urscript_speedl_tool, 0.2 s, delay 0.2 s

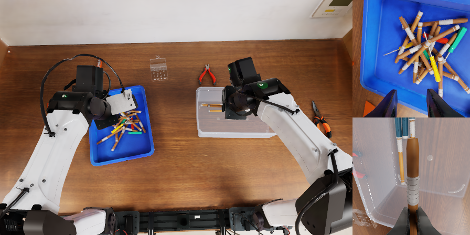R 176 647 298, -10 95 30, -1 30 -95, 7. L -208 630 267, 1 94 34, 39 31 -87, 28. Camera 794, 1 93 37, 100 -1 0

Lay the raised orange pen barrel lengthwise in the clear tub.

speedl(in_tool([0.000, 0.000, 0.000, 0.00, 0.00, 0.00]), a=5) # right
rq_move(255) # right
speedl(in_tool([0.018, -0.003, 0.059, -0.14, 0.26, 0.63]), a=5) # left
rq_move(177) # left
